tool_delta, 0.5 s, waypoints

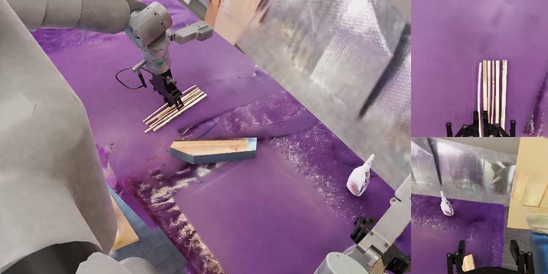R 288 729 361, 57 59 58, 70 2 -71, 70. L -87 923 824, 11 99 10, 69 0 -72, 6. Camera 940, 0 79 61, 100 0 0

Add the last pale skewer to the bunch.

L502498499501500501495
